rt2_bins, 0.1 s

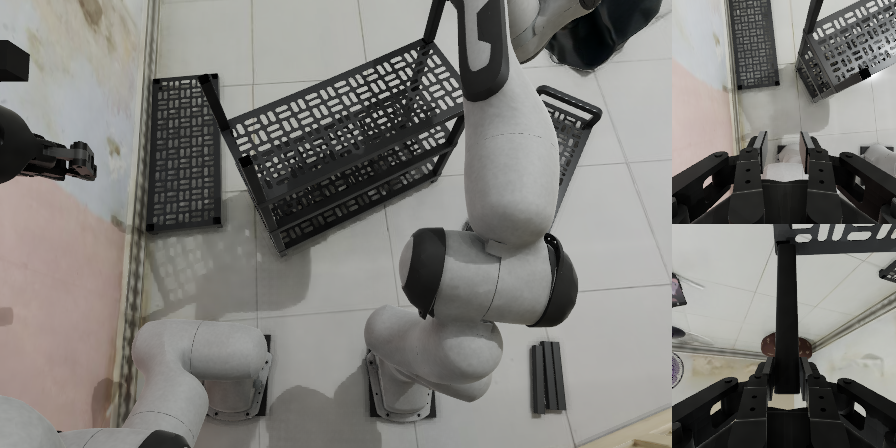R 698 -266 575, 71 39 -59, -47 88 2, 21. L 180 279 747, 28 0 -96, 1 -100 0, 30. Camera -50 -39 1190, 35 0 -94, 1 -100 1

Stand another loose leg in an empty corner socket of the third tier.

0 128 128 127 128 128 128 254 128 128 128 128 128 128 166
